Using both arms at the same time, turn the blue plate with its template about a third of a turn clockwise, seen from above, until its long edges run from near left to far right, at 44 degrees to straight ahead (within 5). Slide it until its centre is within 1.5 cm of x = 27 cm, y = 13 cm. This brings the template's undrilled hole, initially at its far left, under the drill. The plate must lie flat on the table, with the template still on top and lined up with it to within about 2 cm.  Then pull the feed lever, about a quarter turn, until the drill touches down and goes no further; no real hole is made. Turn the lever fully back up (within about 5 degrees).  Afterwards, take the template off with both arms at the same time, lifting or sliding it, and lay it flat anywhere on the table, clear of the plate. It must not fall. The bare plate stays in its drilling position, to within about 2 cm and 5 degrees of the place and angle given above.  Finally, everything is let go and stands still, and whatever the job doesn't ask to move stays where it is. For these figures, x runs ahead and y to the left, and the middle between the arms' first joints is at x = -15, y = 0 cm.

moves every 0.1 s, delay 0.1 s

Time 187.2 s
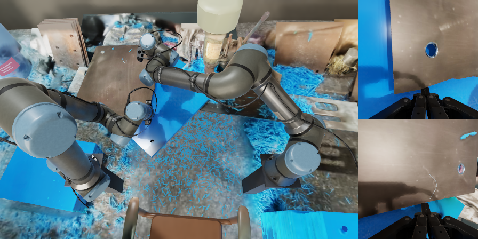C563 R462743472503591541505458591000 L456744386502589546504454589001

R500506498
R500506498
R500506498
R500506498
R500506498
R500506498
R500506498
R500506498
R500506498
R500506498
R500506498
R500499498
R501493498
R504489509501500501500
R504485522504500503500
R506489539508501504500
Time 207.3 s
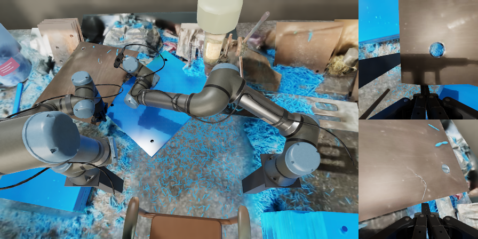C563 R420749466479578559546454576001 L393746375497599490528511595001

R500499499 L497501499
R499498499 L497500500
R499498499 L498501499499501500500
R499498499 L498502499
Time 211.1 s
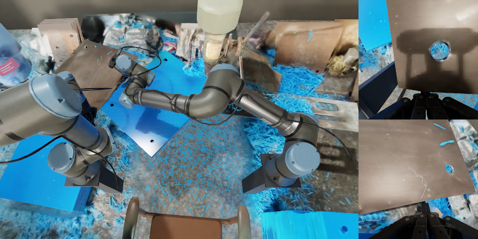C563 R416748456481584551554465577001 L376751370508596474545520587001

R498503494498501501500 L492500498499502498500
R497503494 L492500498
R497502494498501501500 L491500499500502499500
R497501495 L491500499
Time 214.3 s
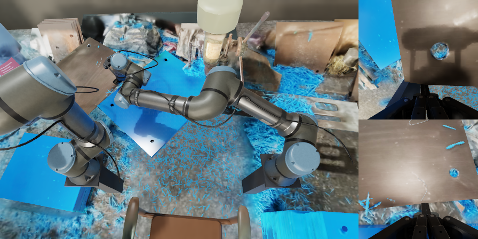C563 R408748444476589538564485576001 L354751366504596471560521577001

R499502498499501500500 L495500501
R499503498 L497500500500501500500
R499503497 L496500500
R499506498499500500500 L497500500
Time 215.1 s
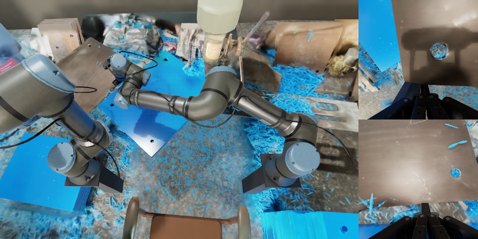C563 R407748443476590537564486575001 L351751367504596471562520576001

R500505498498500501500 L497500500
R500505498 L497500500500501500500
R500504498 L497500500
R500502499 L496500500
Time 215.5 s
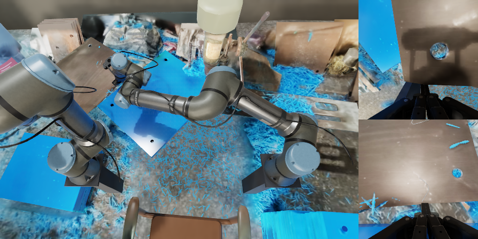C563 R407748442475590536565488575001 L350751366504596471563520575001

R499502498499501500500 L496500501
R499502499 L497500501
R499502499
R501506499
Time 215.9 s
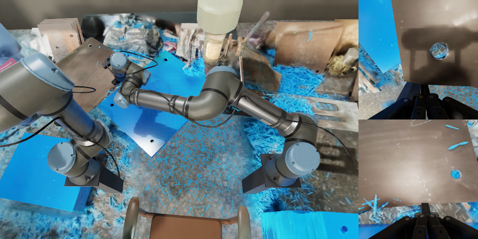C563 R406747442475590535565489575001 L350751367504596471563520575001

R501506499
R501506499
R500505499
R500505499
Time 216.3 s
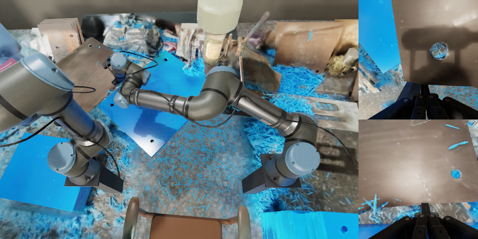C563 R407747442475590535565489575001 L349751367504596471563520575001

R500504500
R500503500
R501503500
R501504499
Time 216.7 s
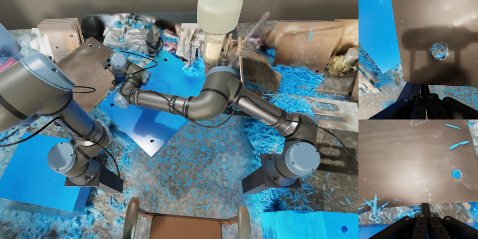C563 R406748442475590535565489575001 L349751367504596471563520575001

R501504499
R500502500
R500502500
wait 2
R501502500
R501502500
R500502500
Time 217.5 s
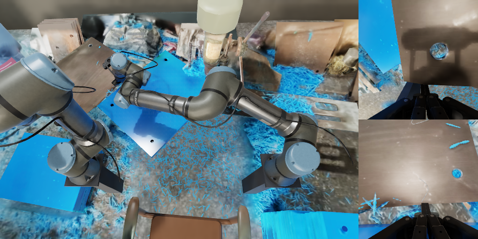C563 R407748442475590535565489575001 L349751367504596471563520575001

hold
hold
R501502500
R501502500
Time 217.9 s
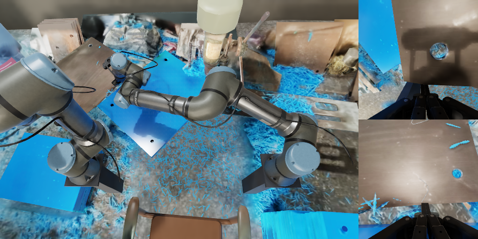C563 R406748442475590535565489575001 L349751367504596471563520575001

R503497497 L501495501
R504491495 L501489502
R508480491500500500514 L503479504500501500514
R509471488501500501509 L504473504500501500509
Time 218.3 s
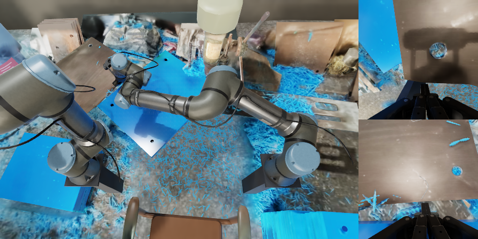C563 R408747441476590535565489575001 L349748367504596471563520575001

R514460485501500501521 L508462502500501500521
R516453484500500501509 L510456499500500500509
R518448484500500500526 L513451497500500500526
R518450484500500500515 L514452495500500500514
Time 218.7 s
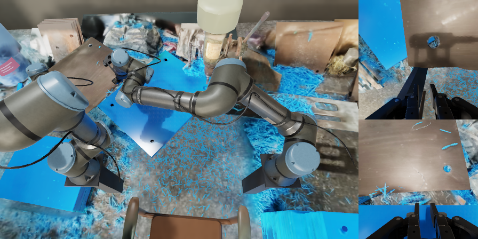C563 R413734435475590535565489575023 L352735368503596471564520575023

R515456486500500500524 L513459495500500500523
R513462489500500501515 L511465496500500500514
R509473492500500500513 L508476497500500500513
R508479494 L506481498
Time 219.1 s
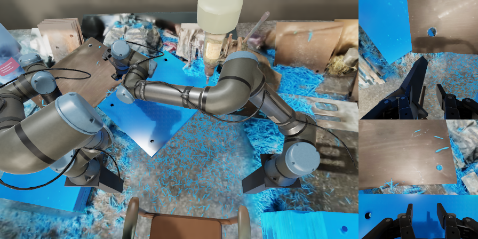C563 R419718430475590535565489575047 L357719366503596471563520575046

R504489497 L504492498
R502493499 L502496499
R500498500
R500498500
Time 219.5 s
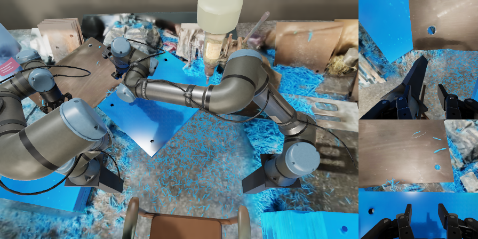C563 R420716430475590535565489575051 L357716366503596471564520575050

R500498500
R500498500
R500498500
R500498500
R500498500
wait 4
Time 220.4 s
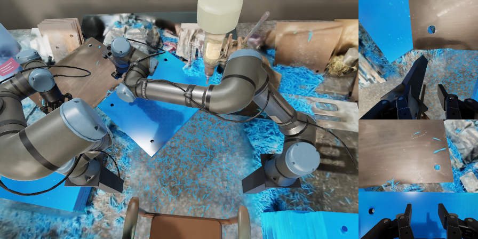C563 R420715430475590535565489575051 L357717366503596471564520575050

hold
hold
hold
hold
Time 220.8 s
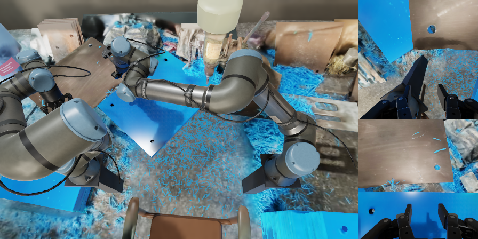C563 R420715430475590535565489575051 L357717366503596471564520575050

hold
hold
hold
hold
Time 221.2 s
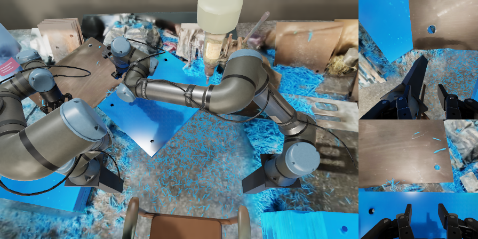C563 R420715430475590535565489575051 L357717366503596471564520575050

hold
hold
hold
hold
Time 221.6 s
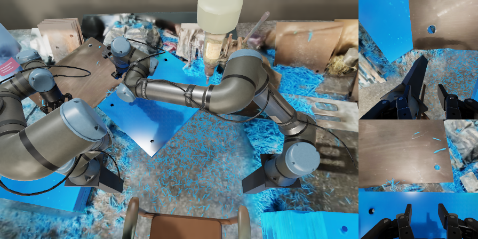C563 R420715430475590535565489575051 L357717366503596471564520575050

done
